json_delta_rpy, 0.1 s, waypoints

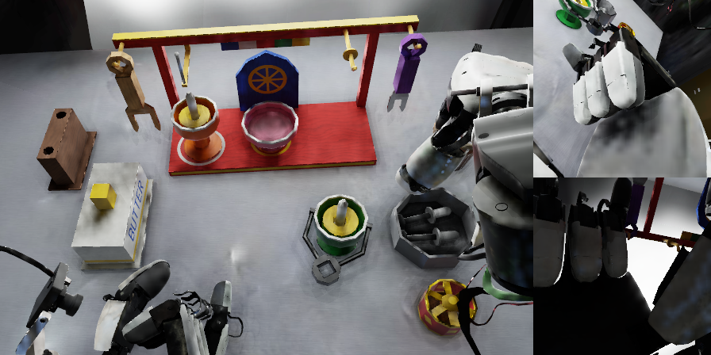R 468 -142 96, 48 53 -70, -81 58 -11, 70, tips 41 122 70, 44 26 78, 27 74 5, 40 74 -9, 51 73 -27. L 338 119 60, 74 -27 -62, -34 -94 1, 49, tips 34 -110 71, 35 -35 74, 12 -75 5, 24 -76 -10, 38 -78 -26. Camera 168 25 491, 56 3 -82, -2 -100 -5

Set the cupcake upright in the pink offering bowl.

{"right": {"position": {"x": 12.2, "y": -73.5, "z": -5.9}, "rotation": {"roll": -2.5, "pitch": -2.2, "yaw": -1.8}, "grip": 0.90, "thumb": {"thumb_x": -0.9, "thumb_y": 4.3, "thumb_z": -0.1}, "index": {"index_x": -0.7, "index_y": -4.2, "index_z": 0.4}}, "left": {"position": {"x": -0.8, "y": -0.9, "z": 0.7}, "rotation": {"roll": 0.2, "pitch": 0.1, "yaw": 0.0}, "grip": 0.49, "thumb": {"thumb_x": -0.1, "thumb_y": -0.4, "thumb_z": 0.1}, "index": {"index_x": 0.0, "index_y": 0.4, "index_z": 0.1}}}
